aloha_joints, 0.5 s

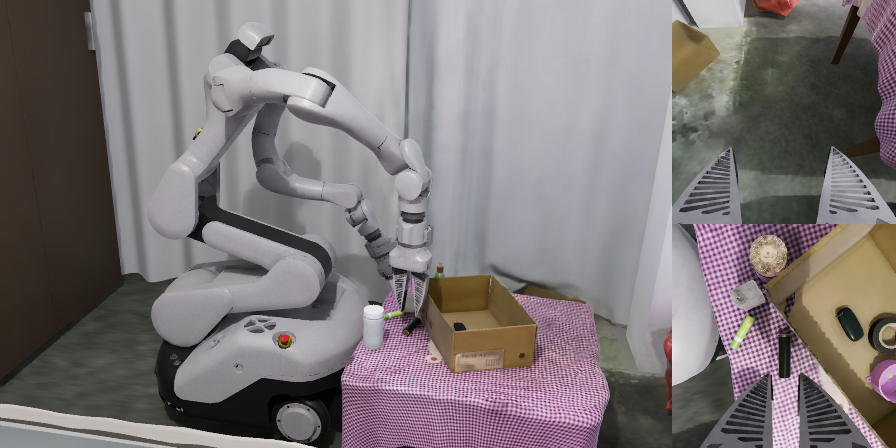R joints 57 -41 -140 -94 59 -43 33, 495 -270 76, 0 0 -100, 96 -28 0, 33. L joints 67 1 1 -102 1 55 0, 433 230 -143, 50 1 -86, -2 -100 -2, 119. Base. Camera 679 -1847 878, -22 91 -34, 97 23 0
[1.167, 0.009, 0.015, -1.788, 0.014, 0.965, 0.000, 0.99, 1.000, -0.714, -2.435, -1.644, 1.036, -0.745, 0.575, 0.28, 0.000, 0.000, 0.000]

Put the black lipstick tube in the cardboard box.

[1.167, 0.009, 0.015, -1.788, 0.014, 0.965, 0.000, 0.99, 0.930, -0.695, -2.427, -1.595, 1.036, -0.715, 0.546, 0.27, 0.000, 0.000, -0.001]
